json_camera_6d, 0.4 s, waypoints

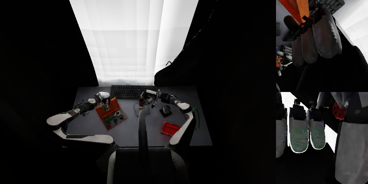R 34 90 1192, -74 43 -52, 66 64 -40, 22, tips 38 93 75, 40 48 83, 18 74 8, 34 71 -5, 48 69 -18. L -244 117 1158, 57 61 55, 7 -70 71, 41, tips 29 -102 90, 32 -39 97, 16 -73 20, 28 -76 2, 48 -71 -4. Camera 1170, 0 -55 -83
{"right": {"position": [0.034, 0.090, 1.192], "rotation": [-0.154, 0.637, 0.755, 0.656, 0.637, -0.404], "gripper": 0.022, "thumb": [0.038, 0.093, 0.075], "index": [0.040, 0.048, 0.083], "middle": [0.018, 0.074, 0.008], "ring": [0.034, 0.071, -0.005], "little": [0.048, 0.069, -0.018]}, "left": {"position": [-0.244, 0.117, 1.158], "rotation": [-0.817, 0.364, 0.446, 0.073, -0.702, 0.708], "gripper": 0.041, "thumb": [0.029, -0.102, 0.090], "index": [0.032, -0.039, 0.097], "middle": [0.016, -0.073, 0.020], "ring": [0.028, -0.076, 0.002], "little": [0.048, -0.071, -0.004]}}

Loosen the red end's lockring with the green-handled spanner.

{"right": {"position": [0.034, 0.090, 1.192], "rotation": [-0.153, 0.636, 0.756, 0.655, 0.638, -0.404], "gripper": 0.007, "thumb": [0.038, 0.094, 0.075], "index": [0.040, 0.048, 0.083], "middle": [0.018, 0.074, 0.008], "ring": [0.034, 0.071, -0.005], "little": [0.048, 0.069, -0.018]}, "left": {"position": [-0.232, 0.154, 1.171], "rotation": [-0.839, 0.478, 0.260, -0.212, -0.727, 0.653], "gripper": 0.033, "thumb": [0.029, -0.101, 0.090], "index": [0.032, -0.040, 0.097], "middle": [0.016, -0.073, 0.020], "ring": [0.028, -0.076, 0.002], "little": [0.048, -0.071, -0.004]}}
